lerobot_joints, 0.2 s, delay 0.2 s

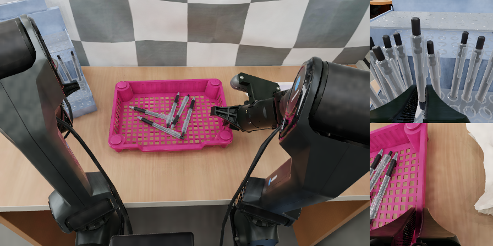R joints -21 78 -18 66 31 -73, 239 -132 43, 50 34 -80, 4 -93 -37, 7. L joints 27 91 -17 -3 -46 2, 306 338 94, 79 48 -39, 52 -85 0, 9. Camera -192 1 581, 62 -3 -78, -2 -100 2
{"right_j1.pos": -20.7, "right_j2.pos": 78.1, "right_j3.pos": -18.3, "right_j4.pos": 66.0, "right_j5.pos": 30.7, "right_j6.pos": -73.2, "right_grip.pos": 7, "left_j1.pos": 27.5, "left_j2.pos": 90.6, "left_j3.pos": -17.5, "left_j4.pos": -2.8, "left_j5.pos": -45.6, "left_j6.pos": 2.1, "left_grip.pos": 9}

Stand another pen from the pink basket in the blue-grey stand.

{"right_j1.pos": -21.0, "right_j2.pos": 78.7, "right_j3.pos": -18.2, "right_j4.pos": 65.1, "right_j5.pos": 31.1, "right_j6.pos": -72.6, "right_grip.pos": 1, "left_j1.pos": 27.9, "left_j2.pos": 92.5, "left_j3.pos": -17.1, "left_j4.pos": -2.0, "left_j5.pos": -47.6, "left_j6.pos": 1.1, "left_grip.pos": 3}
